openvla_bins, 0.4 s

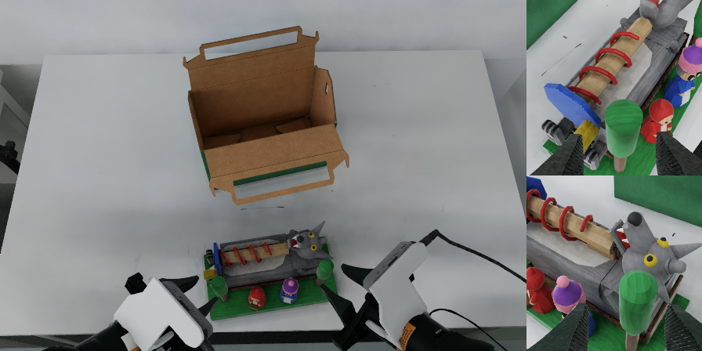R 111 158 690, -58 -31 75, 74 -60 31, 44. L -92 173 681, 58 -25 77, 70 64 -32, 42. Camera 850, -1 -42 -91

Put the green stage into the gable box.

125 128 126 130 126 124 122 128 128 128 128 128 128 114
